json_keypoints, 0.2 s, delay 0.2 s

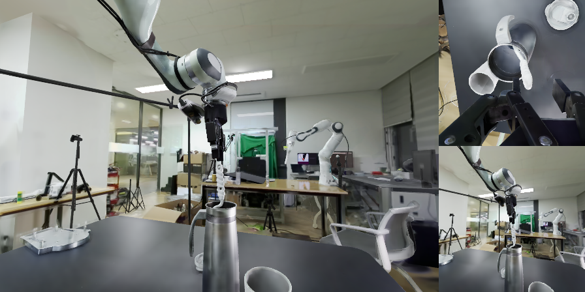R 588 -92 360, -17 -14 -98, 97 14 -19, 38. Camera 94 -330 352, 90 42 7, 43 -90 0
{"arm": {"points": [608.4, -75.0, 477.2, 560.1, -96.0, 365.5, 616.7, -87.7, 354.6]}}

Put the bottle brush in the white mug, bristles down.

{"arm": {"points": [595.5, -89.2, 431.2, 567.4, -106.7, 315.4, 587.0, -103.6, 311.9]}}
